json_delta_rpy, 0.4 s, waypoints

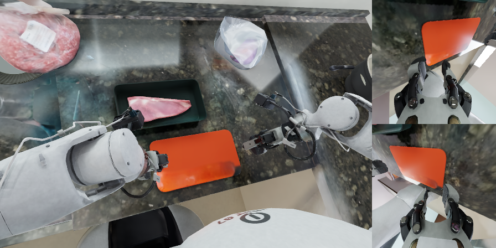R 266 -260 68, 0 53 -85, 2 -85 -53, 38. L 263 19 68, 1 -53 -85, 1 -85 53, 37. Camera 176 172 710, 26 -36 -90, -23 -92 30

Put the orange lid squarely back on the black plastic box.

{"right": {"position": {"x": -0.5, "y": -1.9, "z": -3.3}, "rotation": {"roll": 0.2, "pitch": 0.3, "yaw": -0.8}}, "left": {"position": {"x": -0.6, "y": 1.0, "z": -4.5}, "rotation": {"roll": 0.3, "pitch": 0.0, "yaw": -0.2}}}
